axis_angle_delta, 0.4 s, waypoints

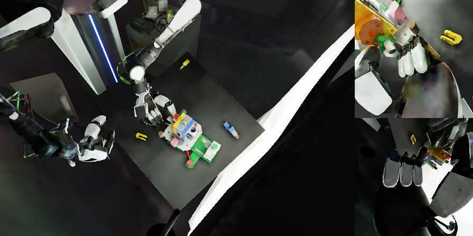R 326 -259 177, 1 99 -14, -55 12 83, 54, tips 35 114 71, 39 35 78, 22 74 5, 36 74 -9, 47 74 -25. L 442 -57 75, 78 58 -26, 11 -52 -85, 30, tips 43 -100 76, 42 -43 77, 28 -73 16, 41 -70 3, 56 -67 -11. Camera 691 -271 1244, -19 19 -96, 70 71 0

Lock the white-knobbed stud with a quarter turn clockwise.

right position: 0.0 0.0 0.0; gripper: 6.0; thumb: 0.0 0.0 0.0; index: 0.0 0.1 0.0
left position: -0.4 -0.5 0.0; rotation: -0.49 0.46 -0.74 1.5; gripper: 3.6; thumb: 0.0 0.0 0.0; index: 0.0 0.0 0.0
